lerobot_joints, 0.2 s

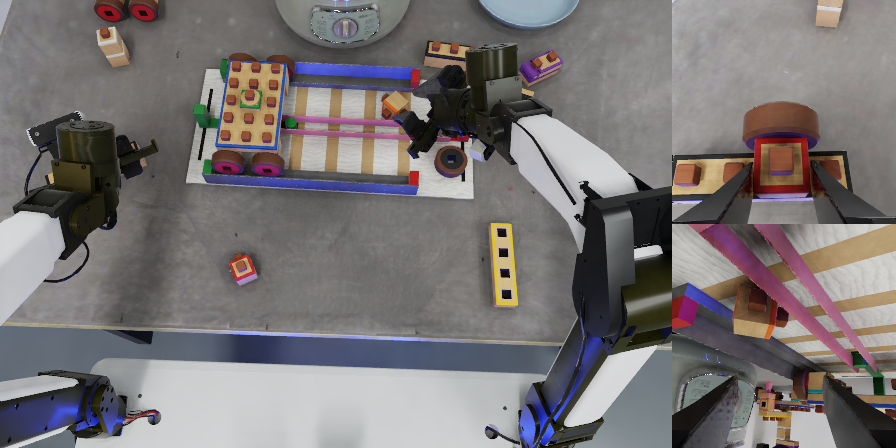R joints 12 108 72 -10 -26 147, 464 -118 86, 47 57 -67, -82 57 -10, 50. L joints -6 79 41 -8 -25 -22, 360 337 91, 64 34 -68, 46 -89 -2, 31. Camera -2 -28 795, 35 2 -94, 3 -100 -1
{"right_j1.pos": 12.3, "right_j2.pos": 108.3, "right_j3.pos": 72.3, "right_j4.pos": -10.0, "right_j5.pos": -26.2, "right_j6.pos": 147.3, "right_grip.pos": 56, "left_j1.pos": -5.9, "left_j2.pos": 78.7, "left_j3.pos": 41.1, "left_j4.pos": -8.2, "left_j5.pos": -24.9, "left_j6.pos": -22.3, "left_grip.pos": 35}

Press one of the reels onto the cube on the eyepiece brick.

{"right_j1.pos": 12.3, "right_j2.pos": 109.8, "right_j3.pos": 73.4, "right_j4.pos": -10.1, "right_j5.pos": -23.4, "right_j6.pos": 152.7, "right_grip.pos": 56, "left_j1.pos": -4.0, "left_j2.pos": 80.9, "left_j3.pos": 41.0, "left_j4.pos": -7.1, "left_j5.pos": -23.9, "left_j6.pos": -22.9, "left_grip.pos": 0}
